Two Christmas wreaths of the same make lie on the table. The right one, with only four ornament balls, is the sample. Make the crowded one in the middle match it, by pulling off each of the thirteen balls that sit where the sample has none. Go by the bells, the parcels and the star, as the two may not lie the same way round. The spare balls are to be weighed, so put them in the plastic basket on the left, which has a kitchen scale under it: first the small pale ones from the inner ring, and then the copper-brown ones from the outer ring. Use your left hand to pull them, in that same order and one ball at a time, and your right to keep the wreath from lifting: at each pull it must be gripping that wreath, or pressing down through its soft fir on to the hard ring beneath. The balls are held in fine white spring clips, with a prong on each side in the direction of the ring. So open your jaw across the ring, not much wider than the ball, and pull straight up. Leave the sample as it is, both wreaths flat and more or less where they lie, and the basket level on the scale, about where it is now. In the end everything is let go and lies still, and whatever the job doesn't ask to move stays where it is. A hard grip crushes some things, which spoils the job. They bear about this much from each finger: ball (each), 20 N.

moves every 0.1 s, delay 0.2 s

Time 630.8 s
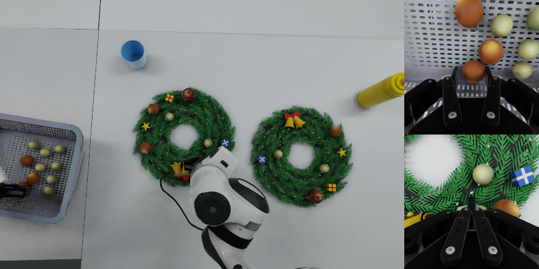C581 R506710266496593535600502506000e573587171 L367703240500600499599500488043e392577141

R507514499 L501497500
R507514499 L501497500
R507514499 L500497500
R507514499 L501498499
R507514499 L501498499
R507514499
R507514499
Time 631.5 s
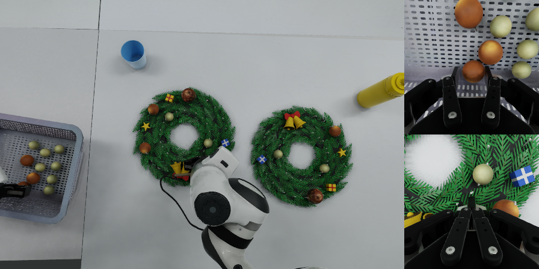C581 R506710266496593535600502506000e573587171 L367702241500600500599500488043e392577140

R507514499 L501501498
R507514499 L500501498
R507514499
R507514499
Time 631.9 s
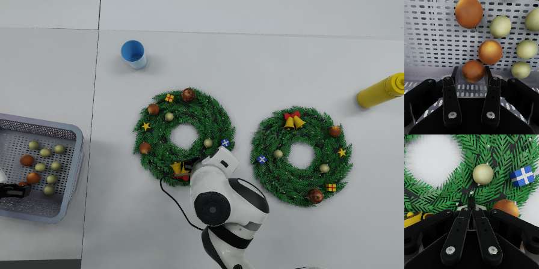C581 R506710266496593535600502506000e573587171 L367702241500600500599500489044e392577140

R507514499
R507514499 L500489499
R507514499 L500479499
R507514499 L505459503500502500500
R507514499 L510442509500504500500
R507514499 L527436522501507500500
R507514499 L542438533501509500500
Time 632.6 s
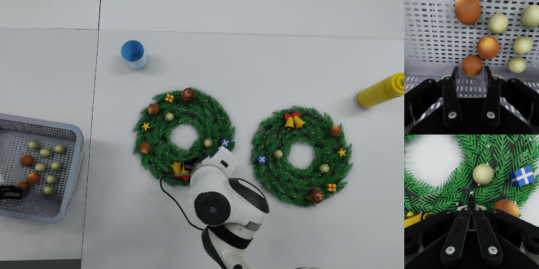C581 R506710266496593535600502506000e573587171 L368697240500600499599500488044e392578136

R507514499 L558452542500511500500
R507514499 L568465548499511499500
R507514499 L574478553498511498500
R507514499 L575487557497510497500
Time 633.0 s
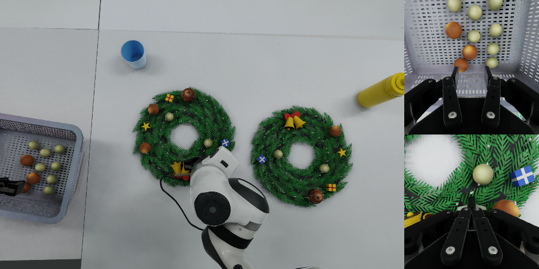C581 R506710266496593535600502506000e573587171 L378679247498600502598503479044e393578131

R507514499 L575496560496510497500
R507514499 L575501562495510497500
R507514499 L577506563495510497500
R507514499 L579509563495511497500
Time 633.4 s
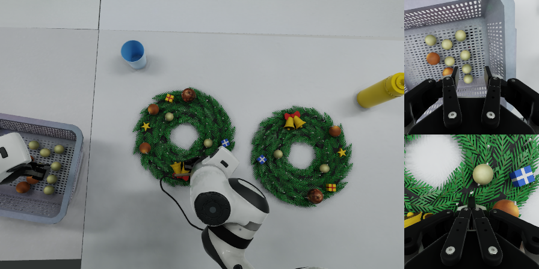C581 R506710266496593535600502506000e573587171 L399671259497600504595504469044e394577139

R507514499 L580513563495511497500
R507514499 L581516562495511497500
R507514499 L581520562495510497500
R507514499 L581524561495510496500
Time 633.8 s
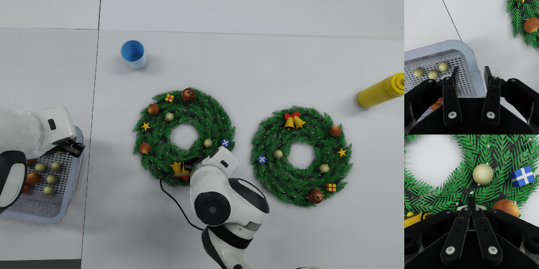C581 R506710266496593535600502506000e573587171 L419671273497600504591505458044e399578156

R507514499 L580531560495510496500
R507514499 L580536559495510496500
R507514499 L576546556495510496500
R507514499 L573554553496511497500
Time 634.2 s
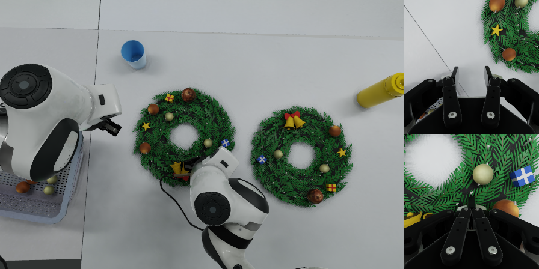C581 R506710266496593535600502506000e573587171 L440675288497600504586505449044e406583173

R507514499 L557562543496510497500
R507514499 L543567535496510498500
R507514499 L527563526497508498500
R507514499 L516556520499506498500
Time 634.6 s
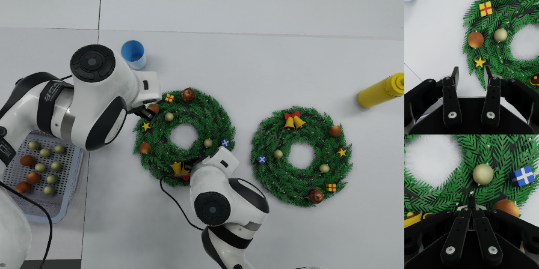C581 R506710266496593535600502506000e573587171 L458686298498600502581503442044e414591189

R507514499 L510546515499504498500
R507514499 L508539511500504498500
R507514499 L507534509500504498500
R507514499 L506532508500504498500
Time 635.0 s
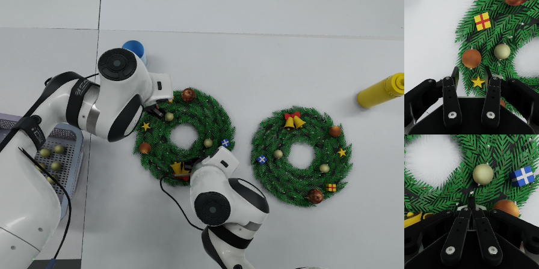C581 R506710266496593535600502506000e573587171 L462700302498600500580502439044e417598197

R507514499 L505528507499504498500
R507514499 L505524506499503498500
R507514499 L505521505499503498500
R507514499 L505519506500503498500
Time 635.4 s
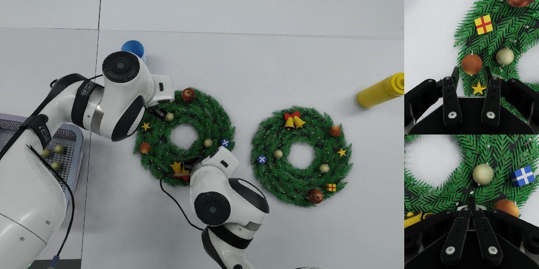C581 R506710266496593535600502506000e573587171 L462703303498600500579502439044e418599198

R507514499 L505518506500503498500
R507514499 L505518505499503498500
R507514499 L504517504499503498500
R507514499 L504513504
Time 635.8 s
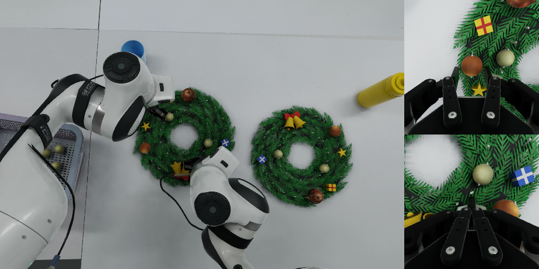C581 R506710266496593535600502506000e573587171 L463705303498600501579502439044e418600199

R507514499 L503506504
R507514499 L503499503
R507514499 L503495502
R507514499 L503495500
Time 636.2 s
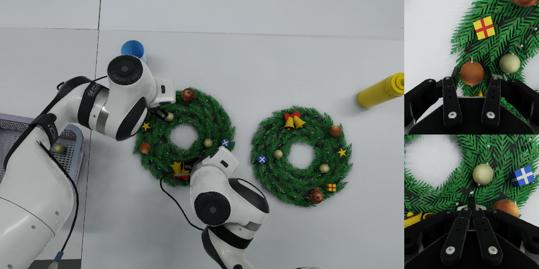C581 R506710266496593535600502506000e573587171 L463710304499600500577501437044e419602201

R507514499 L502497498
R507514499 L501499496
R507514499 L500500496
R507514499 L499500496
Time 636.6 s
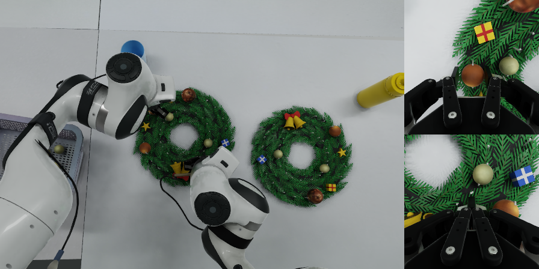C581 R506710266496593535600502506000e573587171 L464708305500600501577501437044e418602201

R507514499 L499500497
R507514499 L499500498
R507514499
R507514499
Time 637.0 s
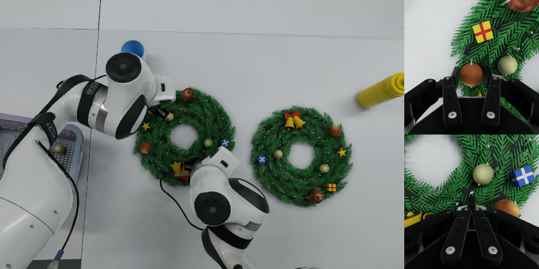C581 R506710266496593535600502506000e573587171 L464709304500600500577500437044e418602201

R507514499
R507514499
R507514499 L499499500500500500490
R507514499 L499499500500500500490
R507514499 L499499500500500500490
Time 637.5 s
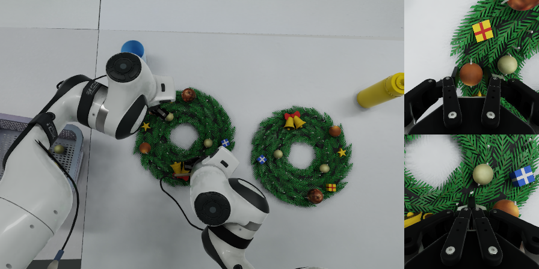C581 R506710266496593535600502506000e573587171 L464709304500600500577500437043e418602201

R507514499
R507514499
R507514499
R507514499
R507514499
R507514499
R507514499
R507514499 L500497499
R507514499 L500494499
R507514499 L500490499
R507514499 L500485499
R507514499 L500477499
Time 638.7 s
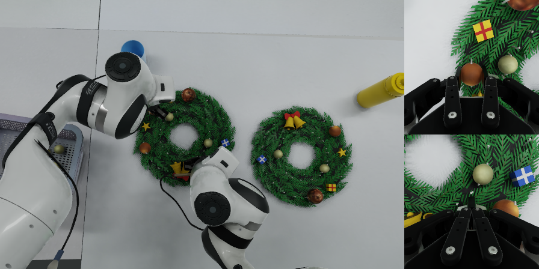C581 R506710266496593535600502506000e573587171 L464709304500600500577500437034e418602201

R507514499 L500470499
R507514499 L501460500
R507514499 L500456497
R507514499 L501468498
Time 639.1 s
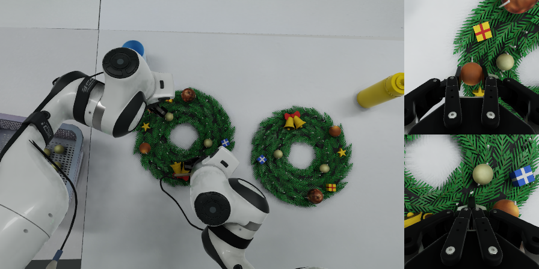C581 R506710266496593535600502506000e573587171 L464703305500600500578500437034e418601200

R507514499 L502482498
R507514499 L502495499
R507514499 L503502499
R507514499 L503504500
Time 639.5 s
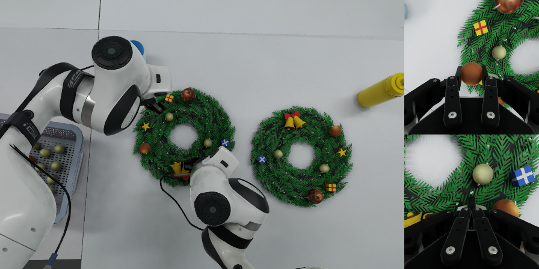C581 R506710266496593535600502506000e573587171 L463693304500600500577500437034e417598197

R507514499 L503504500
R507514499 L502504500
R507514499 L502504500
R507514499 L501504500
R507514499 L501503501
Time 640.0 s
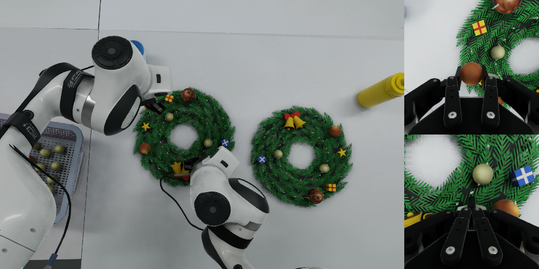C581 R506710266496593535600502506000e573587171 L463693304500600500577500437034e417598197

R507514499
R507514499
R507514499
R507514499
